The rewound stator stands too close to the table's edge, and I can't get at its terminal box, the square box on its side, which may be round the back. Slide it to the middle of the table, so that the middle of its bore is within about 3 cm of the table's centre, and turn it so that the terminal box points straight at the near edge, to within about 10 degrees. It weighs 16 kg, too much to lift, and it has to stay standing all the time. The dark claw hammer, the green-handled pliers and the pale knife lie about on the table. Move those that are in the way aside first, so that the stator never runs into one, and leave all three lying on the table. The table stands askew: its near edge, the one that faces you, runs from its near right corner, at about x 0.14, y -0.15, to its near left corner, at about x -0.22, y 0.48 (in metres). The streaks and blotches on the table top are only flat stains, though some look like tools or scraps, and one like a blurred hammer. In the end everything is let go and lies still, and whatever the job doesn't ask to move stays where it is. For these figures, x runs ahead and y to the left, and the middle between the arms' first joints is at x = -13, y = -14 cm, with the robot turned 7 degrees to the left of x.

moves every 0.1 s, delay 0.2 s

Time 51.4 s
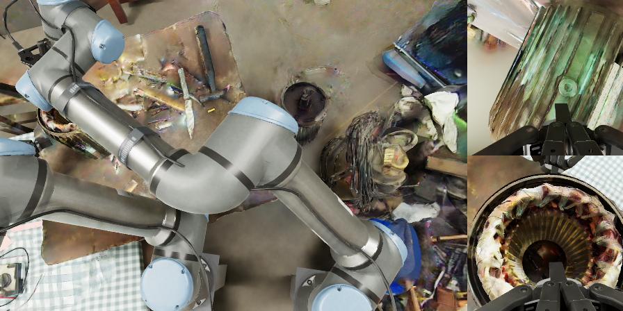C572 R372696350464589470430495571000 L349713328578531555437542565000

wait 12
R504503503500501499500 L503499501
R507505507501502499500 L505499503
R508504508 L507499503
R505501507 L506498503
R506500507 L507498503
R507501509 L507499503
R509503511 L508499503
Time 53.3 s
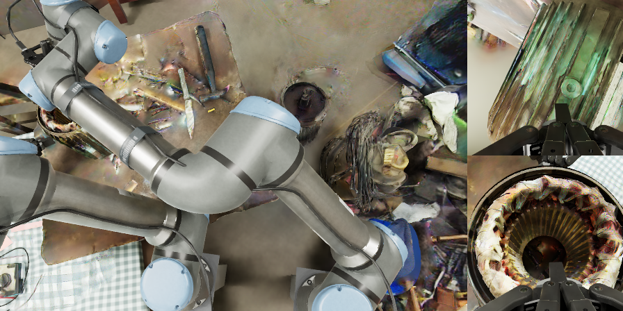C572 R373697351464589471430495572000 L352713329578531555437543565000

R510503512 L510499504
R500500500500500500500 L500500500
R500500500 L500500500
R494502492 L492500497
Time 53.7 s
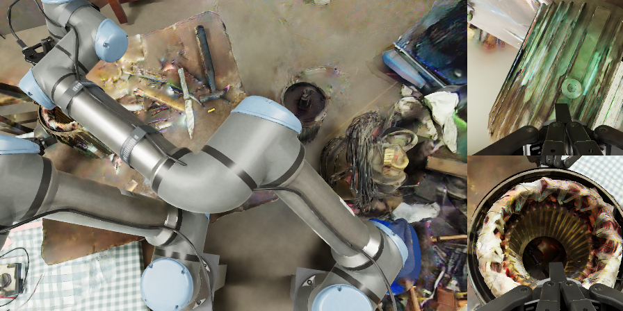C572 R375696352464589471430495571000 L354713329578531555437542565000

R494499494 L497500497
R497500497 L497500498
hold
R503501504 L500499502
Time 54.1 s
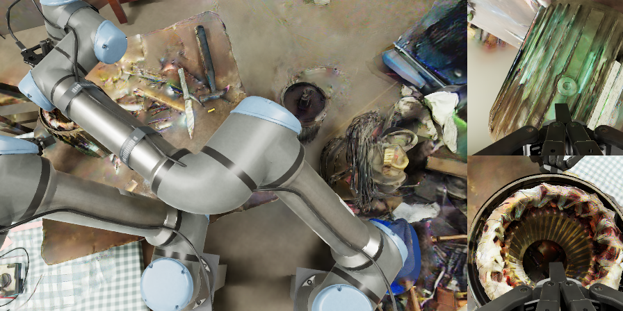C572 R373697350464589471430495571000 L352713329578531555437543565000

R507502508500501499500 L501499505
R508502509 L503499505
R506502507 L505499504
R504503506 L506500503
R506503509 L507499504
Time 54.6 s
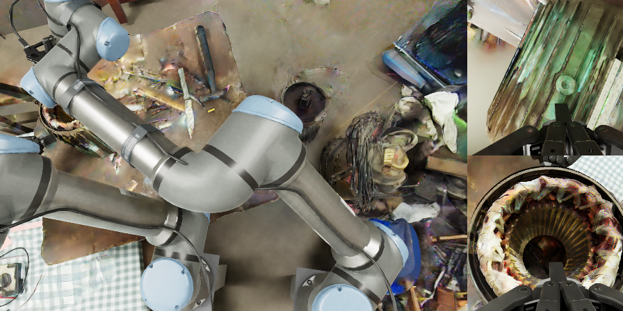C572 R375696352464589472431495572000 L353713330578531555437543565000

R507504511 L509499504
R500500500 L500500500
R500500500500500500500
R495500493 L492500497
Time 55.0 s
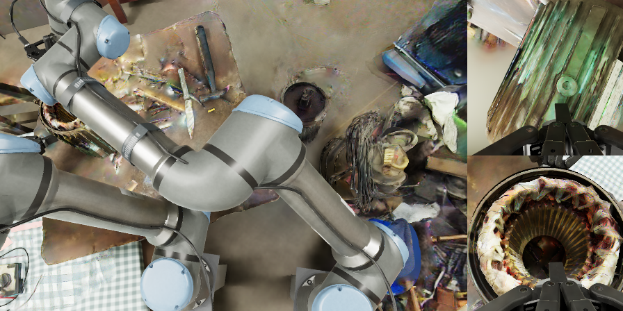C572 R375696353464589471430495572000 L354713330578531555437543565000

R496499496 L496500498
R497501498 L496500498
R503503503 L502499502
R506505507 L504499504
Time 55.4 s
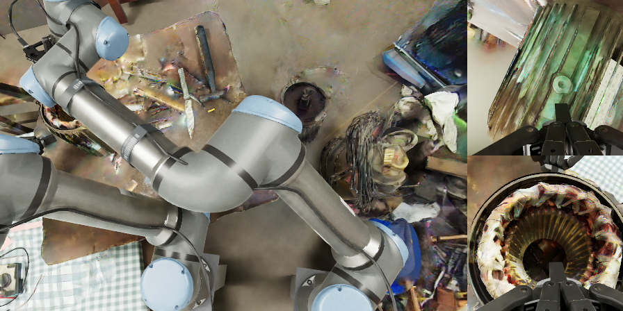C572 R375696352464589471430495572000 L352713330578531555437542565000

R507506508 L506499505
R505502507 L505499504
R506503508 L506499504
R508503510 L507499504
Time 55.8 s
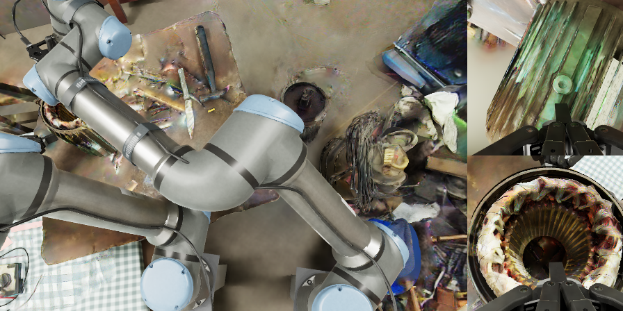C572 R376696353464589471430495571000 L354713331578531555437543565000

R509504512 L510499505
R500500500500500500500 L500500500
R500500500 L500500500
R497502494 L502499501
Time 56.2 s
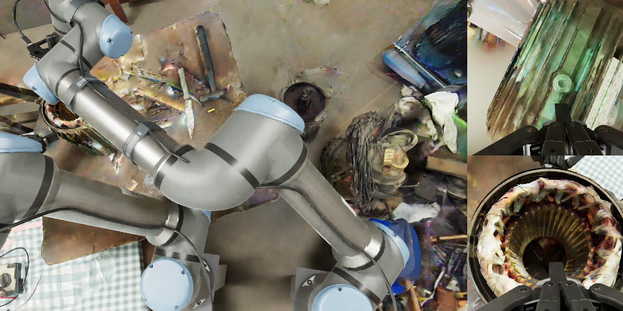C572 R376696354464588471430495571001 L353713331578531555437543565000

R496500496 L499498499
R497500497
R502501504500501499500 L502498501
R506503508 L504498503
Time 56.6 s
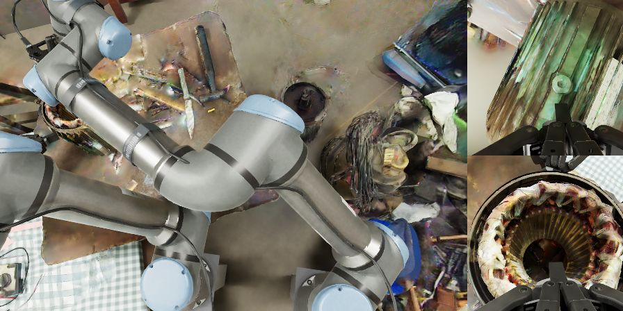C572 R376696352464588471430495571000 L354713331578531555437543565000

R506503509 L506499504
R505505507 L506499504
R506504508 L508499505
R507504509 L510499506
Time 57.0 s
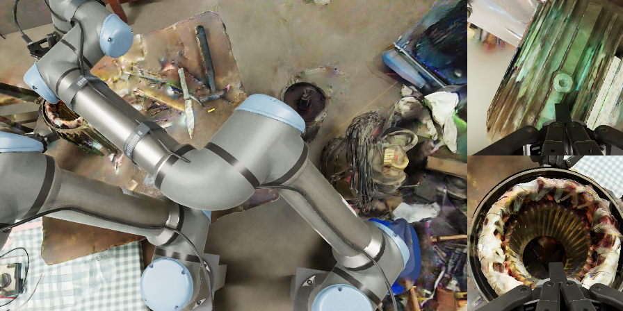C572 R377696354464589471430495572000 L355713332578531555437542565000

R508505510 L511500506
R500500500 L500500500
L500500500
R495500494 L489499495
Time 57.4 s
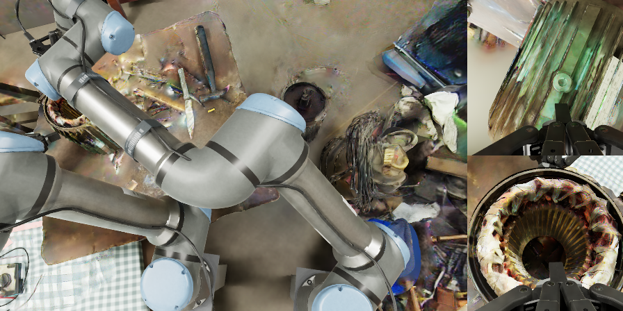C572 R378696356464589471430495571000 L357713333578531555437542565000

R497500496 L494500496
R498500497 L496501498
R503503503500499501500 L502502503
R506505506 L504503506
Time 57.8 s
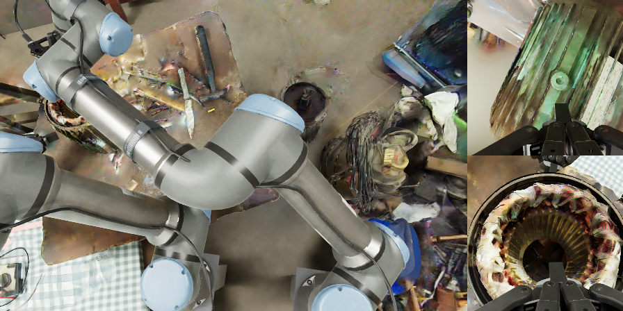C572 R377696354464589471430496572000 L354712331578531555437542565000

R507504507 L506502506
R505503506 L506501504
R506502508 L507500503
R508502510 L508500504
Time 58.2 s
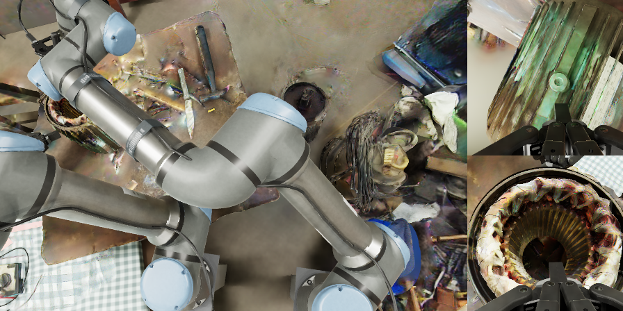C572 R378697355464588470430495571000 L356713333578531555437543565000

R509504512 L508500505
R500500500500500500500 L500500500
R500500500 L500500500
R496502493 L494500497
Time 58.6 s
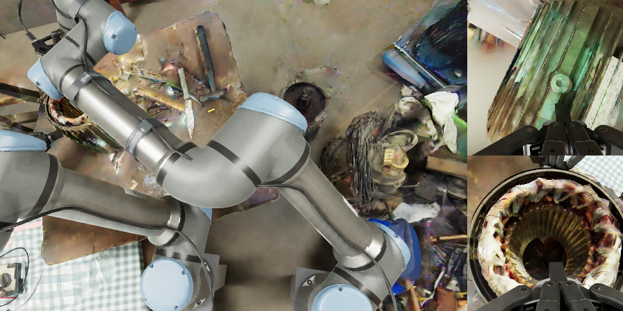C572 R379696356463588470429495571000 L357713333578531555437542565000

R496500496 L496501498
R497500497 L496501498
R503501504500501499500 L501501502
R506503509501502499500 L503500504
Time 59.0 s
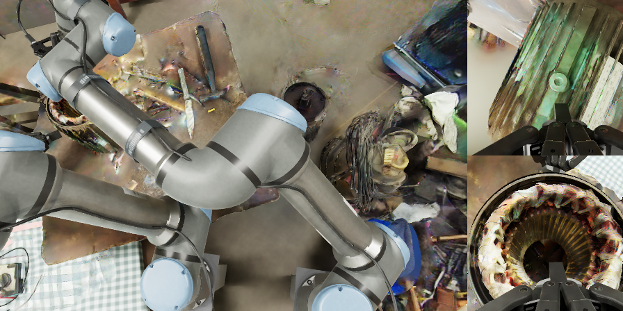C572 R378696354464588470429495571000 L356713333578531555437542565000

R507503510 L505500505
R505504507 L505500504
R506503508 L506500504
R508503510 L508499504
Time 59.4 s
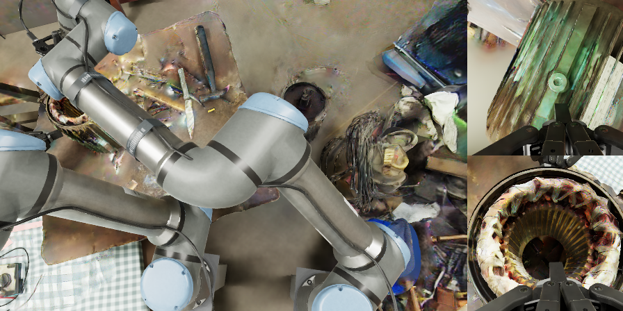C572 R379696356464589471430495572000 L357713334578531555437543565000

R510503512 L510499505
R500500500500500500500 L500500500
R500500500 L500500500
R495501494 L494500497
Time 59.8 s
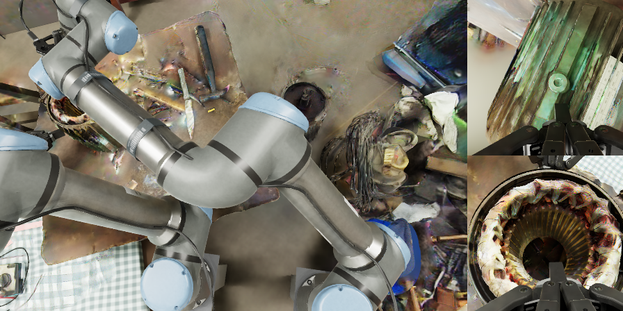C572 R380696356464589471430495571000 L358713334578531555437542565000

R496499496 L497500498
R497500497 L497500498
hold
hold
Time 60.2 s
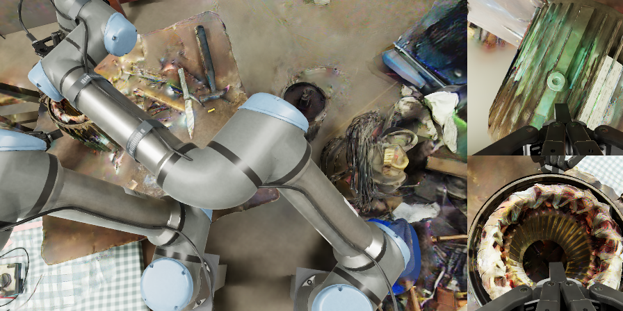C572 R379696355464589471430495571000 L357713334578531555437542565000

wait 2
R503501504500501499500 L502500503
R506502508 L503499505500499501500
R507502509 L504499505
R505504506 L503498503
R503504504 L503498502
R504504505 L503498502
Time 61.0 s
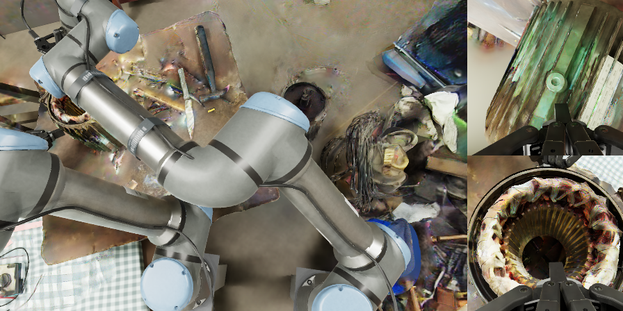C572 R380696357464589472431495572000 L358713335577531555436542565000

R505504506 L505498503
R505504507 L506498504
R506504507 L506498504
R500500500500500500500 L500500500
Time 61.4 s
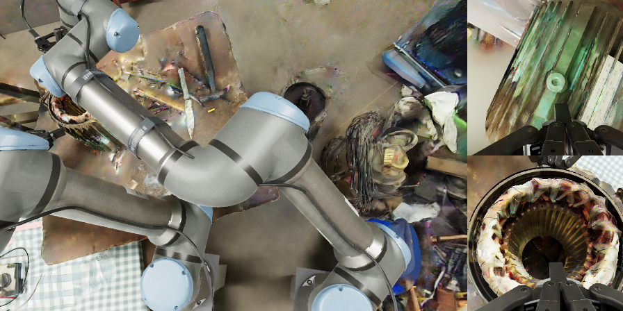C572 R380696357464589471430495572000 L358713335577531556436542565000

hold
R496500495 L494500497
R496500496 L495499498
R497500497 L496499499
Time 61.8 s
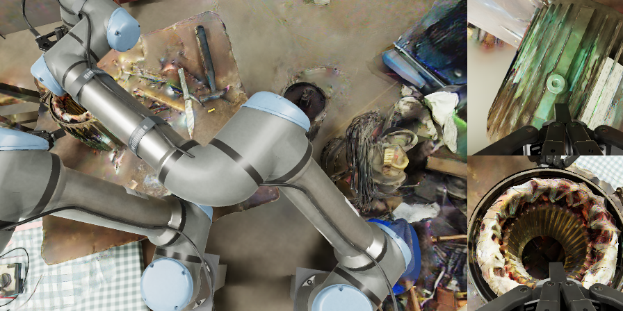C572 R381696357464589471431495572000 L358713335577531555436542565000

R503503503 L501498503
R507506506 L503496506500501499500
R507506506 L504497506
R504503504 L503498504
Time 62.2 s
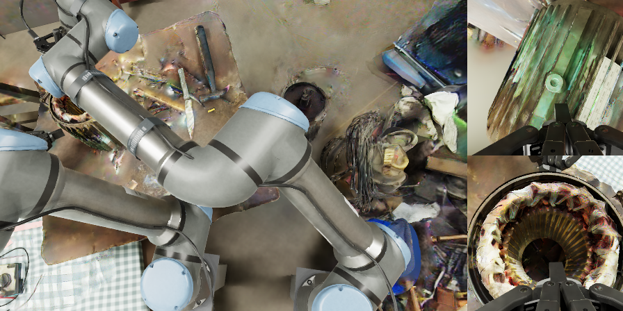C572 R381696357464589471430495572000 L358713335577531555437542565000

R505503505 L503500502
R506503507 L504499502
R507504507 L505499503
R507505508 L505498503
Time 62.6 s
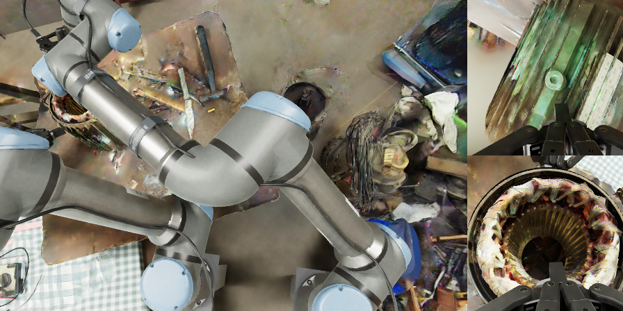C572 R381696358463588471430494571000 L359713336578531555437542565000

R507505508 L505498504
R507505508 L506498504
R507505508 L506498504
R507506508 L506499503
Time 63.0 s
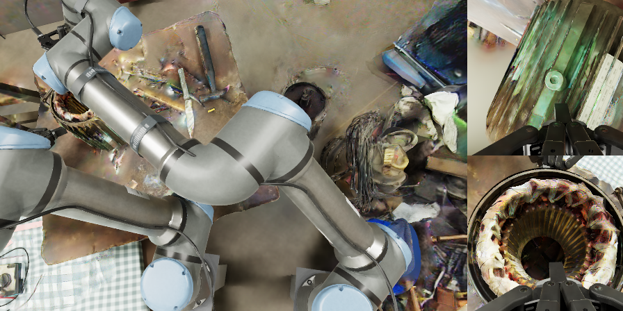C572 R382696359463588471430494571000 L360713336578531555437542565000

R500500500500500500500 L500500500
L500500500
R496500495 L492500496
R496500495 L495500497
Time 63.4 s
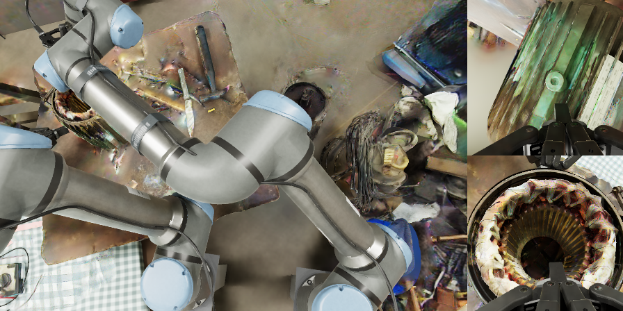C572 R382696359463588471430494571000 L360713336578531555437543565000

R497500496 L496500498
R504504502500500499500 L502498503
R508507505500501498500 L504497506
R508506506 L504497506
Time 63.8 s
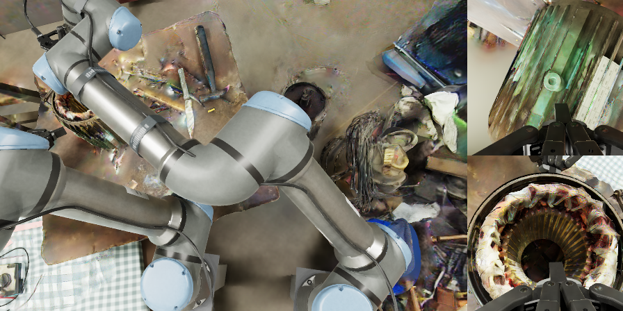C572 R381696358463588471430494571000 L359713335578531555437543565000

R505504504 L503498504
R505504505 L503499502
R506504506 L504499502
R507504508 L504498502
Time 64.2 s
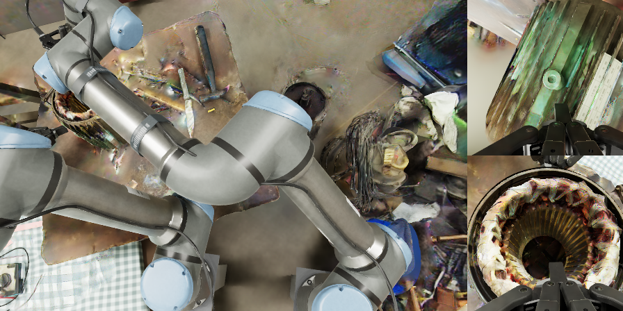C572 R382696359464589471430495571000 L360713337578531555437543565000

R507504508 L505498503
R500500500500500500500 L500500500
R500500500
R496502494 L494500497
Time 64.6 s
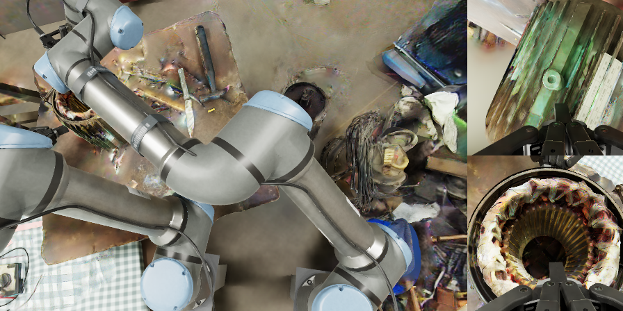C572 R383696360464589471430495571000 L361713337578531555437542565000

R496501495 L495500498
R497500496 L496500499
hold
hold
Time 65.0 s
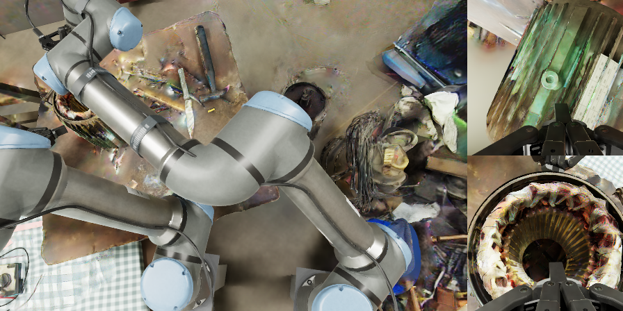C572 R382696358464589471430495571000 L359713337578531555437543565000

R503502504 L502498502
R507503508500500499500 L504498504
R507503509 L505498504
R506504507 L505498504
R506505508 L506498503
R508505510 L508498505
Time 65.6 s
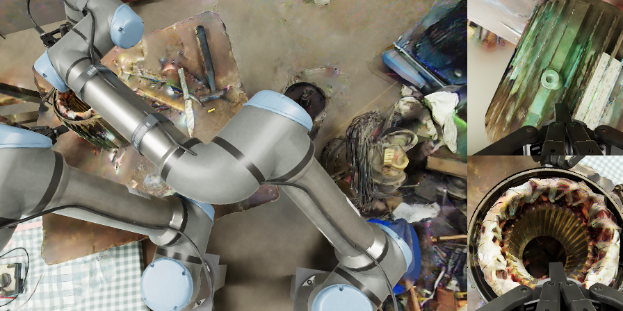C572 R383696359464589471430495571000 L361713338578531555437542565000

R509505511 L510498505
R509505510 L510499506
R500500500500500500500 L500500500
R500500500 L500500500
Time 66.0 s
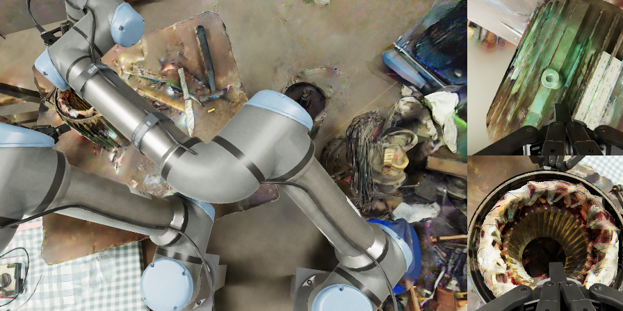C572 R384696360464589471430495571000 L362713338578531555437542565000

R495500493 L504500502
R496500494
R497500497
hold
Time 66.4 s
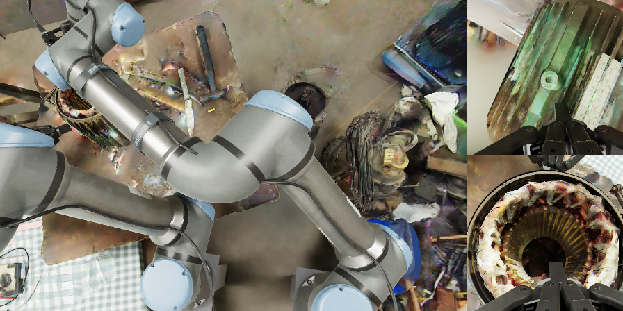C572 R383696360464589471430495571000 L362713338578531555437543565000

R504503504 L502498502
R508506507500501499500 L503497505500499501500
R508506508 L504498505
R506504506 L506498505
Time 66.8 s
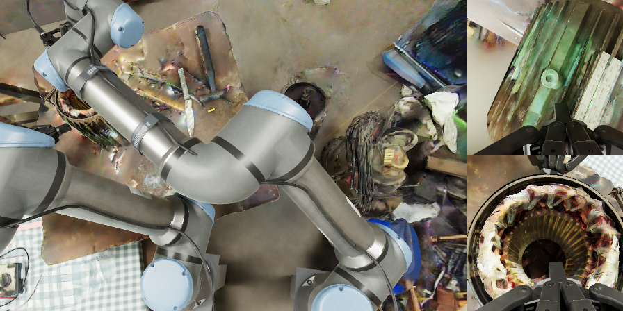C572 R384696360464589471430495571000 L362713338578531555437542565000

R506503507 L508499506
R500500500 L500500500
R500500500 L500500500
R498501497 L492500496
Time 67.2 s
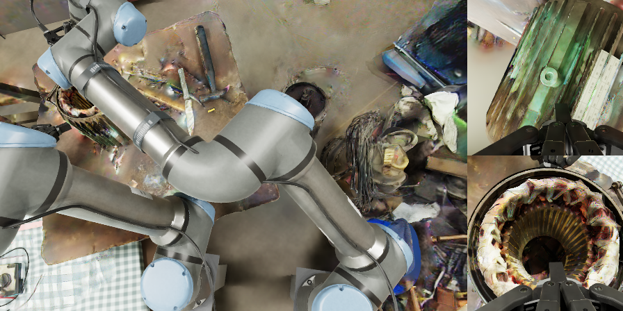C572 R385696362464589472430494571000 L363712339577532556436542565000

L493501497
L496501498
R503502503 L502502501
R507504507 L504503504
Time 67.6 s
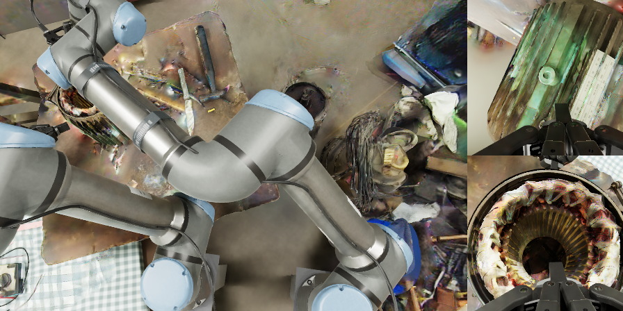C572 R385696361464589472430495572000 L361712338577532555436542565000

R508504508 L506503504
R507505507 L506501504
R508505509 L506500503
R510505512 L507499504
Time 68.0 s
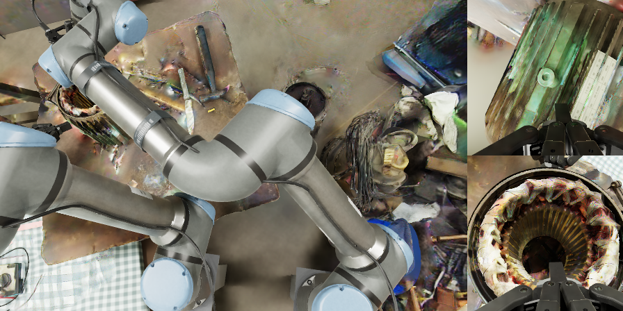C572 R385696362464589471430494571000 L363713340577531555436542565000

R511505513 L508500504
R511506514 L509500504
R511506513 L508500504
R511507513 L508499504
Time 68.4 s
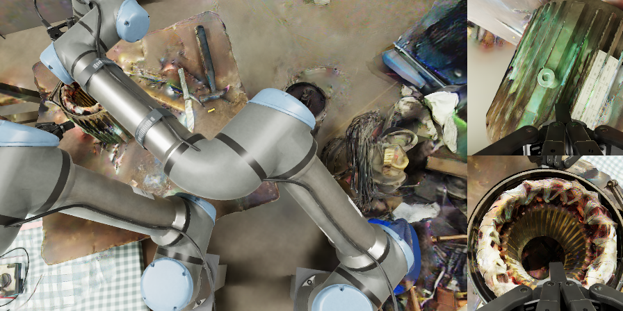C572 R387696364464589471430494571000 L365713341577531555436542565000

R512507513 L508500505
R512507513 L509500505
R512507513 L509500505
R500500500500500500500 L500500500
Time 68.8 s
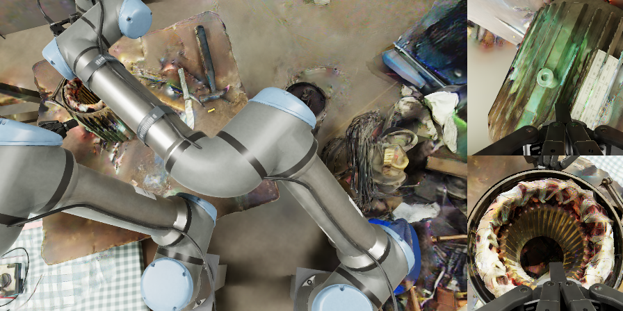C572 R388695366463588471430494571000 L368713342577531555436542565000

R500500500 L500500500
R496501494 L494500497
R497501497 L497501498
R498501497 L496501498
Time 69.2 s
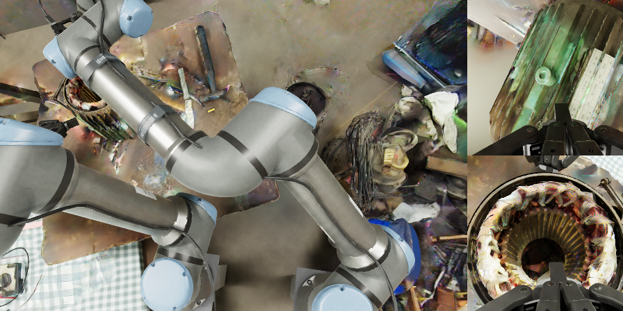C572 R388695366463588471430494571000 L368713342577531555436542565000

hold
hold
R504504502500501499500 L500500504
R509508504500501498500 L501499507
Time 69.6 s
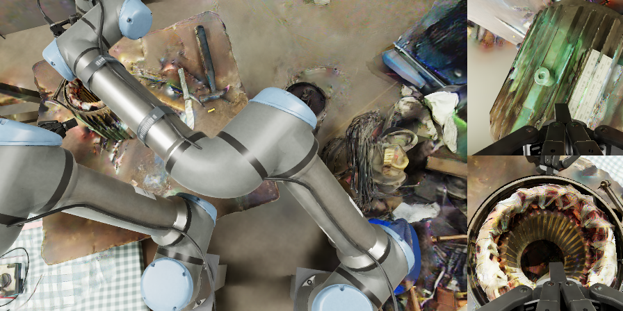C572 R388696365464589471430494571000 L367713342577531555436542565000

R510507506 L503499508
R507502506 L504500505
R507501508 L506501504
R508503509 L507500503
R509504511 L509500504
